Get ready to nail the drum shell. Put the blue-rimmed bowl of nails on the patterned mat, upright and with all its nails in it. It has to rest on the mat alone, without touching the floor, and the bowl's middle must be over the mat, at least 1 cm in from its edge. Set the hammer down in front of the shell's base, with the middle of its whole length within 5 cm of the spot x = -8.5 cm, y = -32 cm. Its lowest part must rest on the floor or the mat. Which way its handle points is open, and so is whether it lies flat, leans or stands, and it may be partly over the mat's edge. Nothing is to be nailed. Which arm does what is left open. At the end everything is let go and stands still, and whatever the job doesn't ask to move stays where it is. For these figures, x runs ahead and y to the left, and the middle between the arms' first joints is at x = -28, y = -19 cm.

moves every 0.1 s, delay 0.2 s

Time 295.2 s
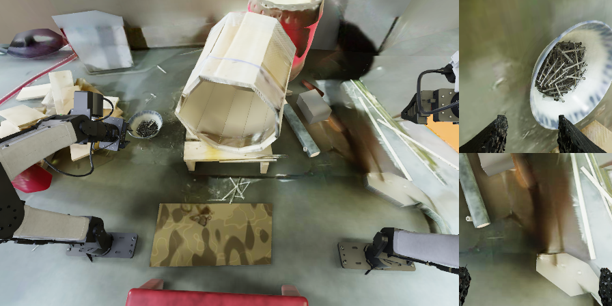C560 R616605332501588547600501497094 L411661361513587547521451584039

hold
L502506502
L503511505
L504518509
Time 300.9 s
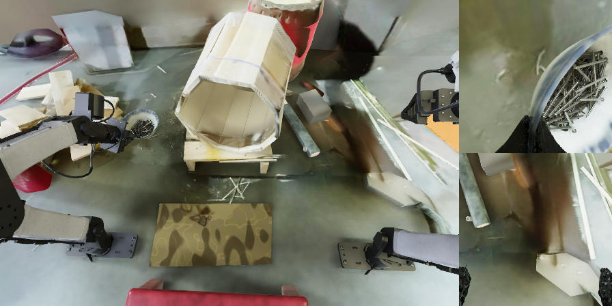C560 R616605332501588547600501497094 L414662359520587546534450580006

L516506436494531496495
L519508432493532496495
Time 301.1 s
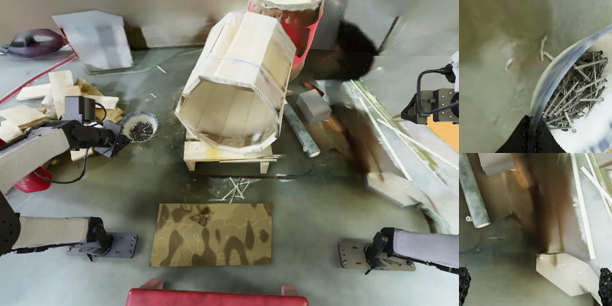C560 R616605332501588547600501497094 L414659354525585546543448574006

L520506432493532495495
L522504432493532494495
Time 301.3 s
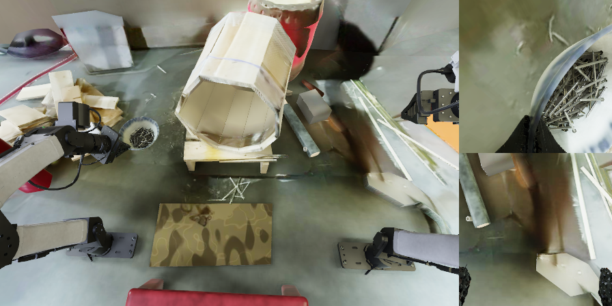C560 R616605332501588547600501497094 L415659347530585542553448567006

L523502430492532493495
L526501429491531492495
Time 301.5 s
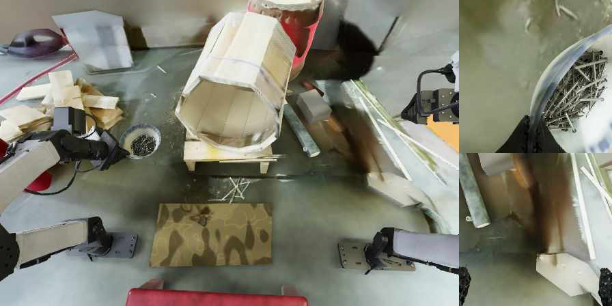C560 R616605332501588547600501497094 L416659340535586538563448558006

L528500428490531492495
L533500427489531491495
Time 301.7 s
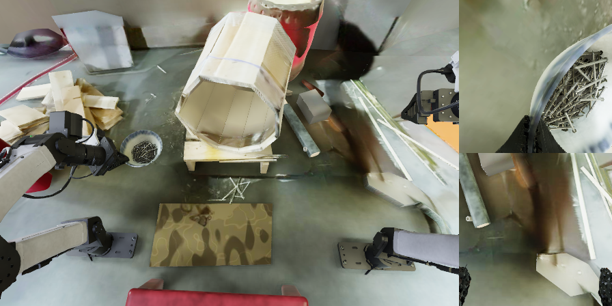C560 R616605332501588547600501497094 L417658334539586533571449548006

L536499427487531491495
L541501428486530491495
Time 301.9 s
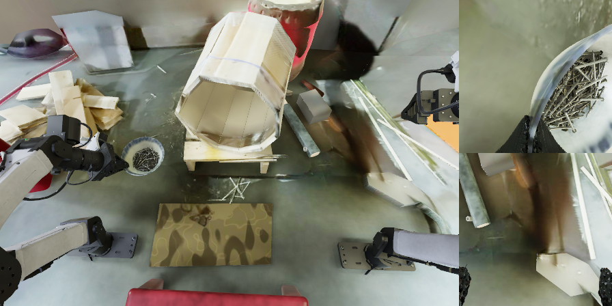C560 R616605332501588547600501497094 L419657328543586529578449537006

L545502429485530492495
L545505431485528493495
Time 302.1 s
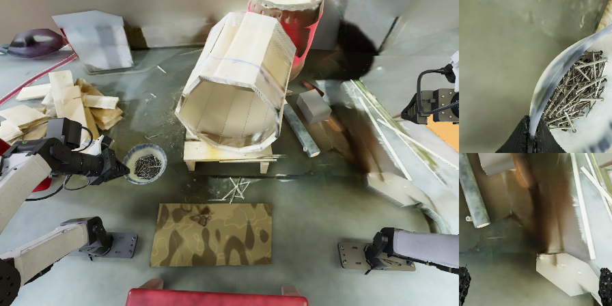C560 R616605332501588547600501497094 L423656322546586523583449525006

L543508434484526494495
L540512437483523495495
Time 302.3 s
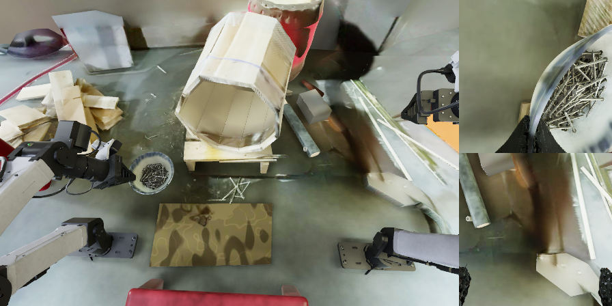C560 R616605332501588547600501497094 L429656316549586515586450511006

L537514441483521497495
L535515447485519498495
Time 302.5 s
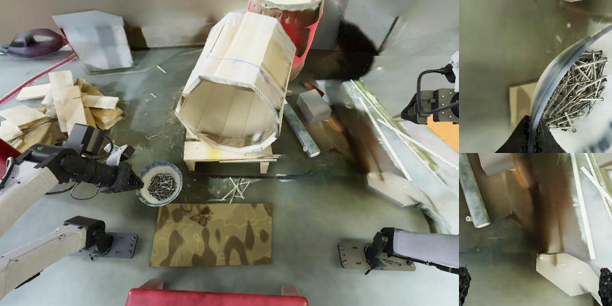C560 R616605332501588547600501497094 L436656309551586506586449496006

L534516453486518499495
L532519457487517501495
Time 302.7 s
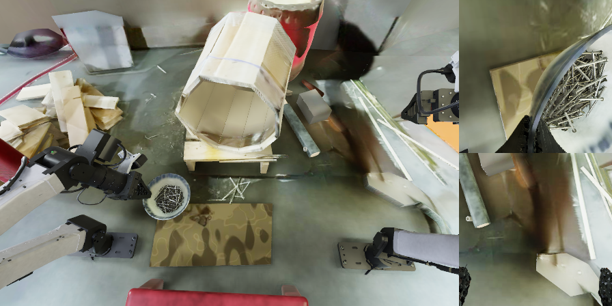C560 R616605332501588547600501497094 L443658302551586497585449485006

L530522459488517502495
L525524463489515503495
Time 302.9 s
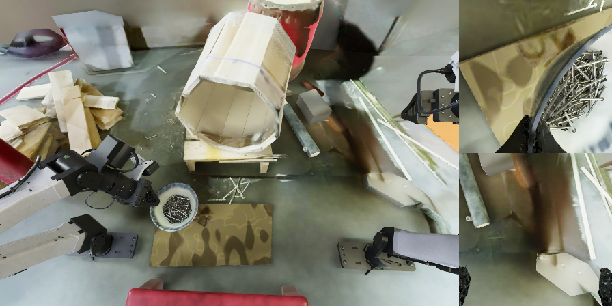C560 R616605332501588547600501497094 L449659297551585489582448475006

L520525468491513503495
L510520476491507503495
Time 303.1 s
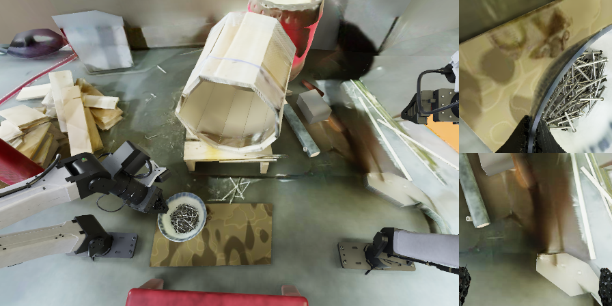C560 R616605332501588547600501497094 L455662292549585481578447466006

L501521481492503503495
L494523484492500504495
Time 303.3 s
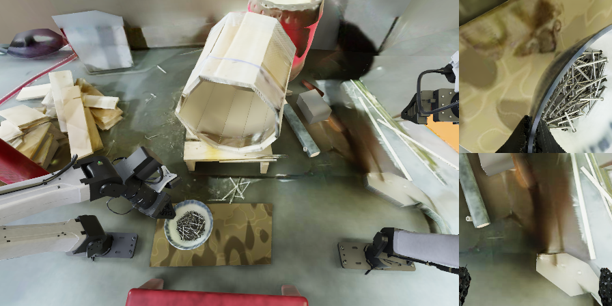C560 R616605332501588547600501497094 L460665289548585477575447461006

L491526484492500505495
L490526483491500506495
